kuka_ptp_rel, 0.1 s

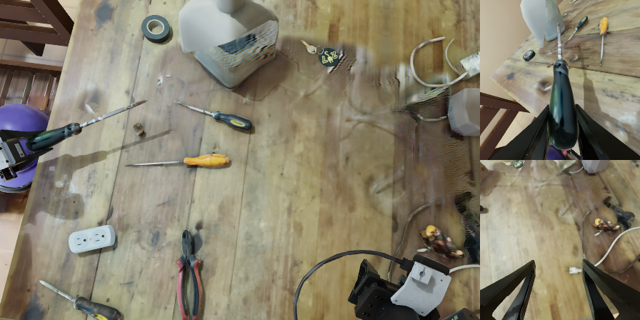R joints -37 87 68 -35 -13 -18, 337 -442 172, 58 -16 -80, -27 -96 0, 67. L joints 16 124 83 -12 51 70, 515 247 84, 58 -64 -51, -82 -47 -34, 36. Camera 385 -163 744, 21 -1 -98, 11 -99 4

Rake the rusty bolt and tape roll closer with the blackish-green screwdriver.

R: GRIP(68.0)
L: PTP_REL {A1 0.00, A2 0.05, A3 -0.02, A4 -0.04, A5 -0.03, A6 0.04}
L: GRIP(0.0)
